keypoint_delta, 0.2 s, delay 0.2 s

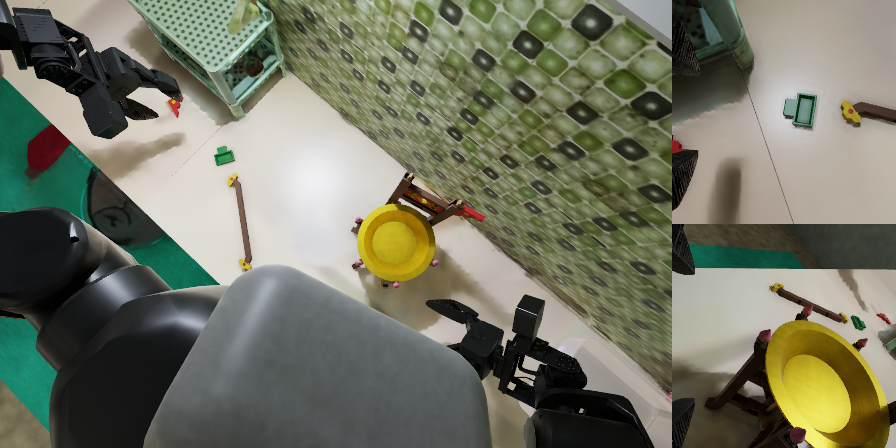R 143 703 -65, -73 57 37, 68 58 45, 92. L -355 701 359, 24 97 10, -87 26 -42, 59. Camera 851, 0 99 15, 100 0 0

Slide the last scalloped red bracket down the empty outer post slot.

R500500500 L494570551424487518432520534
